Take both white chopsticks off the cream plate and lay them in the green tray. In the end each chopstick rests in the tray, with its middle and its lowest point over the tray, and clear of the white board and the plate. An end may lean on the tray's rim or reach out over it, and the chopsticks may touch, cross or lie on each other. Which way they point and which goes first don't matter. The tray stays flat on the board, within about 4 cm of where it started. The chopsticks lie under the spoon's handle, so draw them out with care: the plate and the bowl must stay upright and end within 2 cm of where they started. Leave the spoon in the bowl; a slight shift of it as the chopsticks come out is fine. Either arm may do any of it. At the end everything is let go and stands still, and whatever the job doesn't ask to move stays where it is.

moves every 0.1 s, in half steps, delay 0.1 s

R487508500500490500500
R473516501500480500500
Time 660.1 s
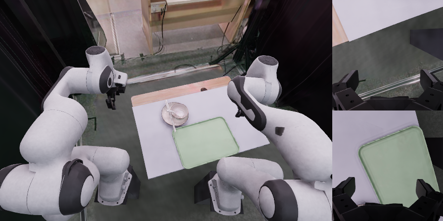C560 R597704372500600497491497400085e588617257 L441704380502600496495496400085e433617265

R452530499500464500492
R432544499500452500492
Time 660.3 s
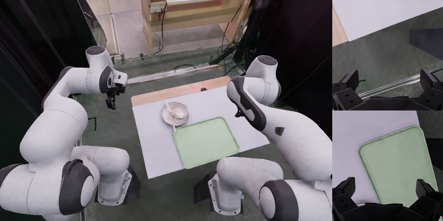C560 R596704372500600497493497400085e588617257 L441704380502600496495496400085e433617265

R421556498502446501491
R418562497501442503500
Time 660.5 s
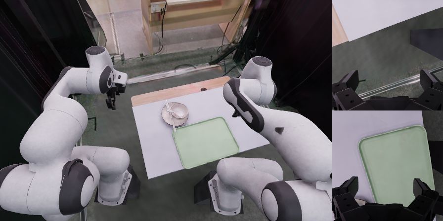C560 R592705373501600497503497400077e589617257 L441704380502600496495496400085e433617265

R418564497498442504492
R418562497498442504500
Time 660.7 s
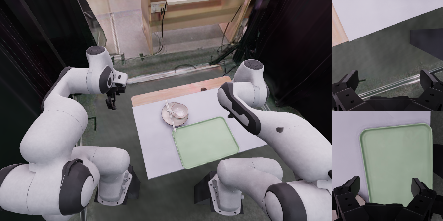C560 R587708372501600498517498401072e591616257 L441704380502600496495496400085e433617265

R419562499498442504494
R418562501498442504500
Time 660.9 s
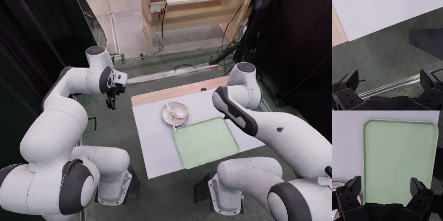C560 R579713372502600498534498406069e593616259 L441704380502600496495496400085e433617265

R417562499498442504492
R417562499498442504500
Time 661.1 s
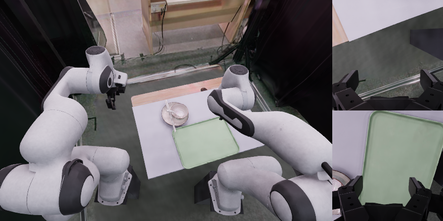C560 R574716372502600499547498412064e594615261 L441704380502600496495496400085e433617265

R417562499498440504493
R417562499498440504500
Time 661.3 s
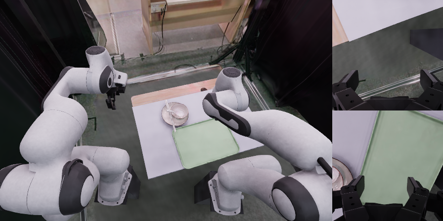C560 R568719372502600499560498420060e595614264 L441704380502600496495496400085e433617265

R418562497498442504494
R418564497496442503500
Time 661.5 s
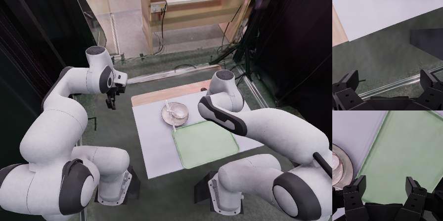C560 R562723372501600500571499429055e595613268 L441704380502600496495496400085e433617265

R418564497497442501493
R418564497497442501500
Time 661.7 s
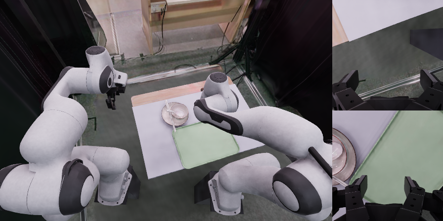C560 R557726372501600500580499440052e595611272 L441704380502600496495496400085e433617265

R417564499496442503494
R418562501496442503500
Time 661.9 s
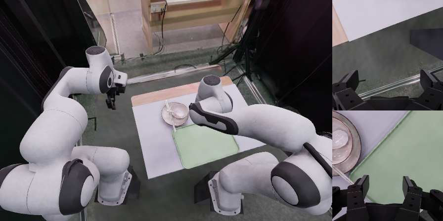C560 R551730372502600500588499453047e594610276 L441704380502600496495496400085e433617265

R417560503496442503500
R414560504496442503500
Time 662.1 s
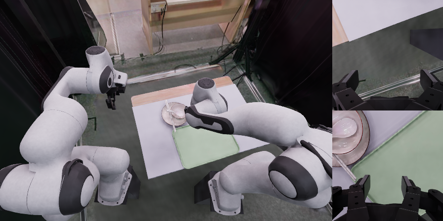C560 R546733371501600501594499466045e593610281 L441704380502600496495496400085e433617265

R412560505497442501500
R412560505497442501500
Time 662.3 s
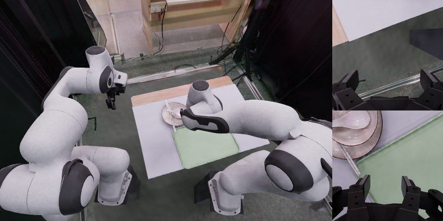C560 R540737371501600501598500479045e590609285 L441704380502600496495496400085e433617265

R436548505496458500500
R442544506496460500500
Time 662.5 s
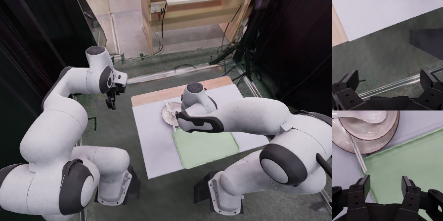C560 R534740371500600501600500493045e588609290 L441704380502600496495496400085e433617265

R447542508497462501500
R447540508497464501500
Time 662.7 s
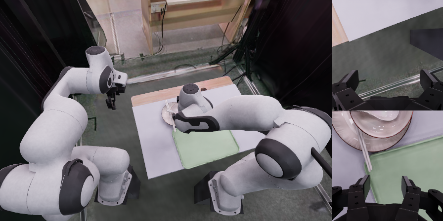C560 R532742371501600501600499499045e586609293 L441704380502600496495496400085e433617265

R457534506497472501500
R463532505498476499500
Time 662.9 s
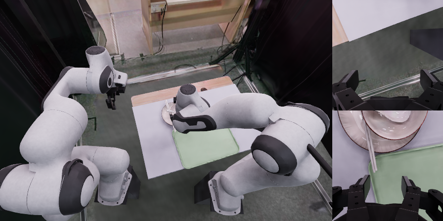C560 R528744371500600501600500510045e584610297 L441704380502600496495496400085e433617265

R467528504500478500500
R469526505500480500500
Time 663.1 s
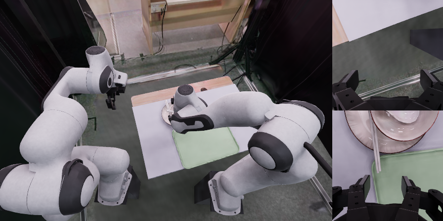C560 R526745371500600500599500515045e582610299 L441704380502600496495496400085e433617265

R471526504500480500500
R473526505498482499500
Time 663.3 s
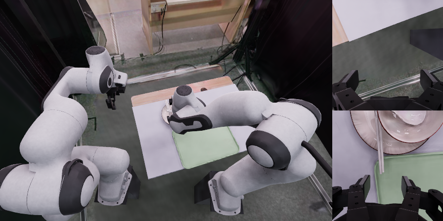C560 R524746371499600500598501519045e581610300 L441704380502600496495496400085e433617265

R475526506498482499500
R475524506501482498500
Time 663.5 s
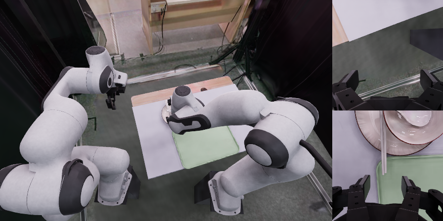C560 R523747371499600500597501522045e580610301 L441704380502600496495496400085e433617265

R478524505501484498500
R483520503500488500500
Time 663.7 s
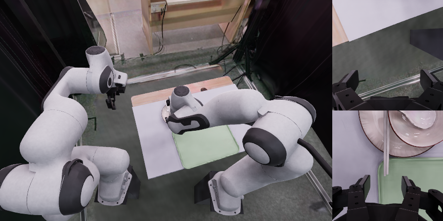C560 R521748371499600500597500525045e579611302 L441704380502600496495496400085e433617265

R486518502500492500500
R489514504500494500500
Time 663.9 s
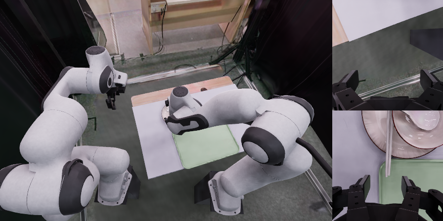C560 R521748371500600500596500527045e579611303 L441704380502600496495496400085e433617265

R492512503
R492512503
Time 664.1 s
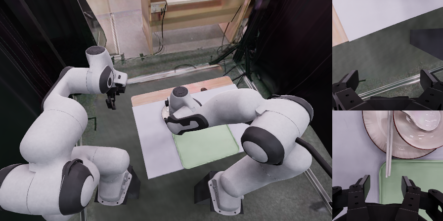C560 R520749371499600500596500528045e579611303 L441704380502600496495496400085e433617265

R492512503
R493512501
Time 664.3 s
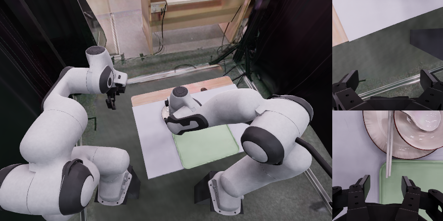C560 R520749371499600500596501528045e579611303 L441704380502600496495496400085e433617265

R495510502
R497506501
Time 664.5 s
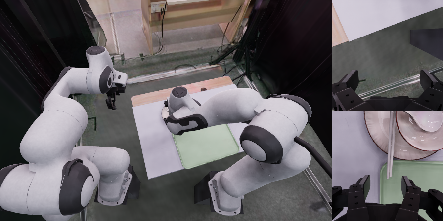C560 R520750371499600500596501529045e578611304 L441704380502600496495496400085e433617265

hold
hold
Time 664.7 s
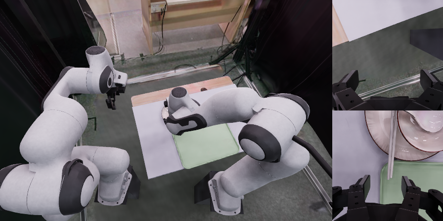C560 R519750371500600500596500530045e577611305 L441704380502600496495496400085e433617265

hold
hold
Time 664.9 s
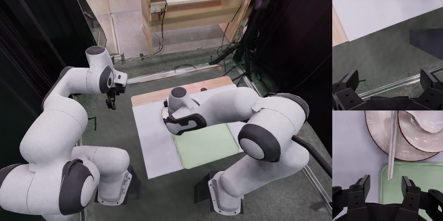C560 R519750372500600500595500530045e577611305 L441704380502600496495496400085e433617265

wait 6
R507524499500504500491
R511546501500506500491
R512556499500508500495
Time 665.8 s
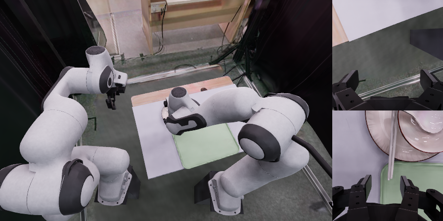C560 R519751372499600500595501530038e577611306 L441704380502600496495496400085e433617265

R514566498498508499492
R513564500499508497492
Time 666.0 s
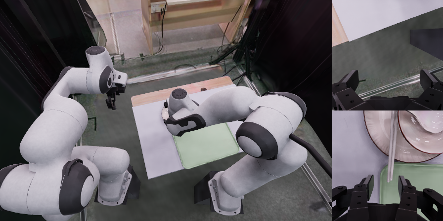C560 R519754372499600501595501530034e576612308 L441704380502600496495496400085e433617265

R511558501499506497494
R508548502500506500500
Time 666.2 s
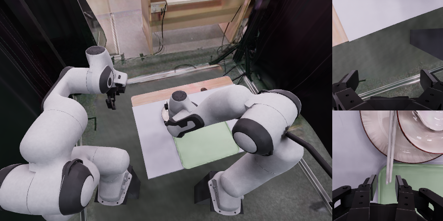C560 R520758371500600500596500530028e574613310 L441704380502600496495496400085e433617265

R505540503500506500500
R507530503500508500500
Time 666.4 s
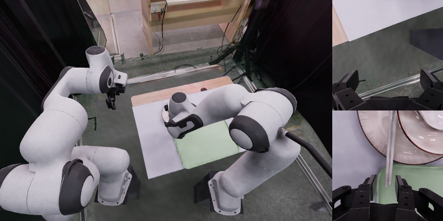C560 R520761371500600500595500530027e573614313 L441704380502600496495496400085e433617265

R507526503500508500500
R507526503500508500500
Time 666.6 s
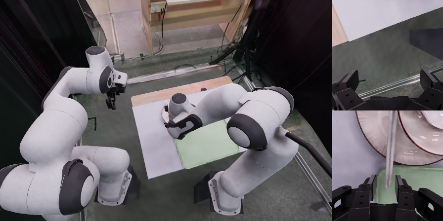C560 R520762371500600500596500530027e572615314 L441704380502600496495496400085e433617265

R505528503500506500500
R505530503500506500500
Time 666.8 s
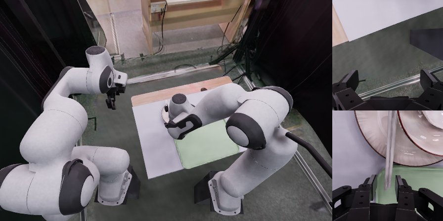C560 R520763371499600500596501529027e572615315 L441704380502600496495496400085e433617265

R505526503500506500500
R505520503500508500500
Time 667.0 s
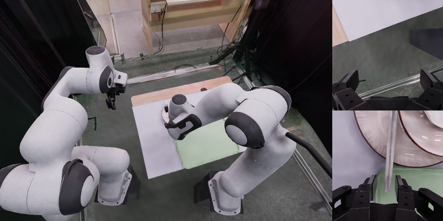C560 R520765371499600500595501530027e571615316 L441704380502600496495496400085e433617265

R505514503501508498500
R505512504501508498500
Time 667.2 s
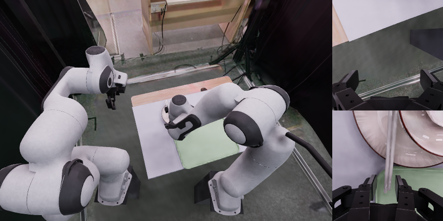C560 R520766371499600500596501530027e571616317 L441704380502600496495496400085e433617265

R505510504500506500500
R503510504500506500500
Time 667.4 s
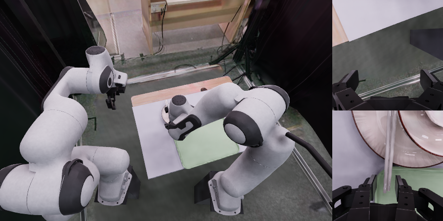C560 R521766371500600500596500529027e570616317 L441704380502600496495496400085e433617265

R504510502
R504508502
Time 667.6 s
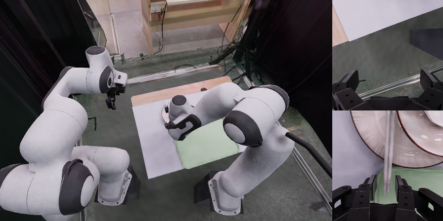C560 R521766371500600501596500528027e570616317 L441704380502600496495496400085e433617265

R502504501
hold
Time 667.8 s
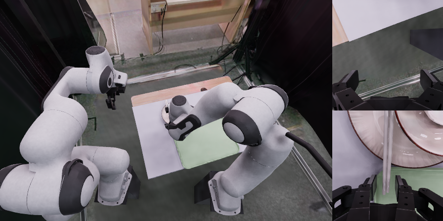C560 R521767371500600500596500527027e570616318 L441704380502600496495496400085e433617265

hold
hold
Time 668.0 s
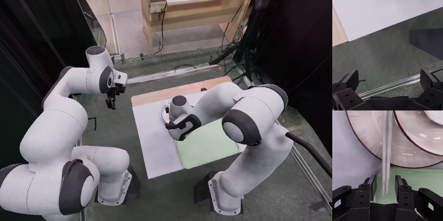C560 R521767371500600500596500527027e570616318 L441704380502600496495496400085e433617265

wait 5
R500498500500500500473
R500498500498500499473
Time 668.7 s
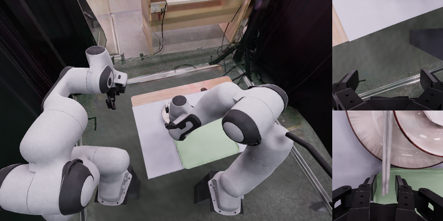C560 R521767372500600500596500527027e570616318 L441704380502600496495496400085e433617265

R500498500498500499477
R500498500498500499486
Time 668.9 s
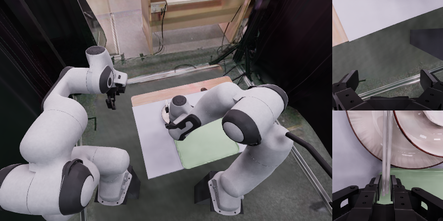C560 R521767372500600501596500527014e570616318 L441704380502600496495496400085e433617265

R500484491498494499490
R500472482498488499490
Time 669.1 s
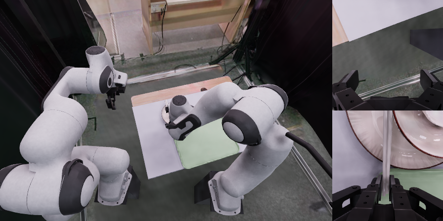C560 R521767372499600501596500527010e570616318 L441704380502600496495496400085e433617265

R505468465498476499491
R514466451500464500491
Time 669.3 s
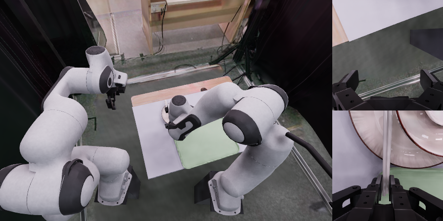C560 R521767371500600500596500528009e570616318 L441704380502600496495496400085e433617265

R528468440500456500491
R541472431500450500491
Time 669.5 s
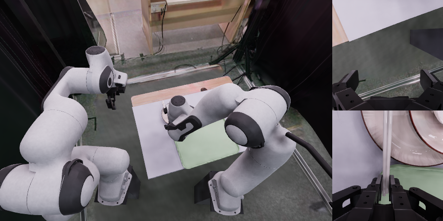C560 R520765370500600500594500534009e571615316 L441704380502600496495496400085e433617265

R558474439498448499491
R569476451500446500491
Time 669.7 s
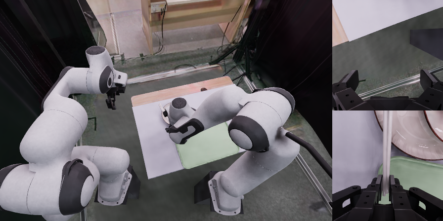C560 R522764365500600500588500548009e573614312 L441704380502600496495496400085e433617265

R588480473499446502491
R602484490499446502491
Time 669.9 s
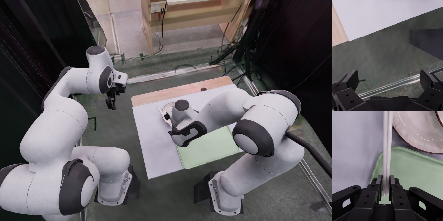C560 R526763362501600500581500559009e575612308 L441704380502600496495496400085e433617265

R583486497501460503491
R585488502501462503491
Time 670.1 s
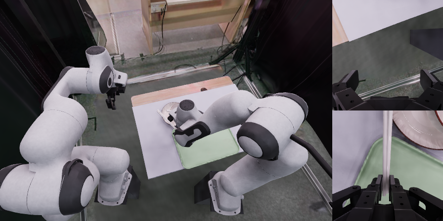C560 R532762362501600499573500569009e578611306 L441704380502600496495496400085e433617265

R586490505501458503491
R572492503501464503491
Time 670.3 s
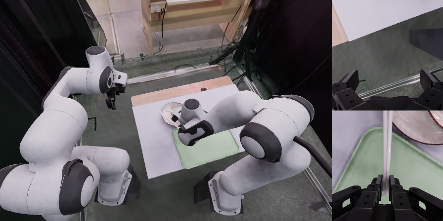C560 R538762363501600499566500575009e580611305 L441704380502600496495496400085e433617265

R579494506501462503491
R585494507502458505491
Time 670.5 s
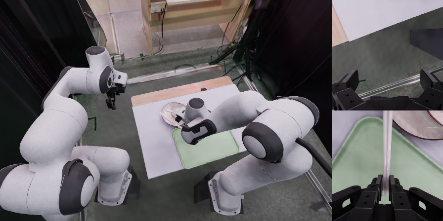C560 R543762364502600499560500580009e581611304 L441704380502600496495496400085e433617265

R573494505503462504491
R581494507503460504491
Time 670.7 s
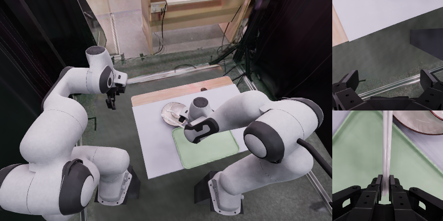C560 R548762365501600499552500586009e583610303 L441704380502600496495496400085e433617265

R585494507503456504491
R571494504503462504491
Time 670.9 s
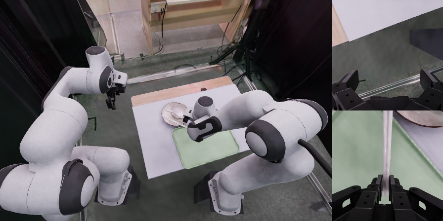C560 R554762366501600499544501590009e584610303 L441704380502600496495496400085e433617265

R579494506503460504491
R583494508503454504491
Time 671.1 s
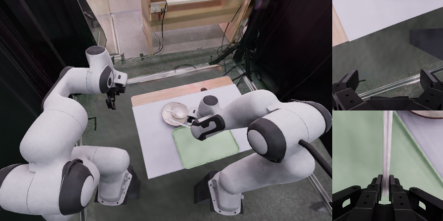C560 R558762367501600498538501593009e586610302 L441704380502600496495496400085e433617265

R569494504503460504491
R577496505503460504491
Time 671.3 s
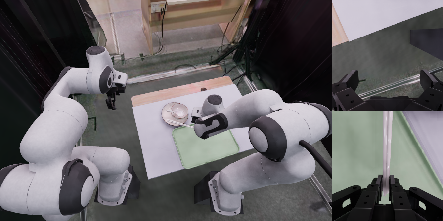C560 R565761369501600498527501596009e587610302 L441704380502600496495496400085e433617265

R581498507503456504491
R567498503503462504491
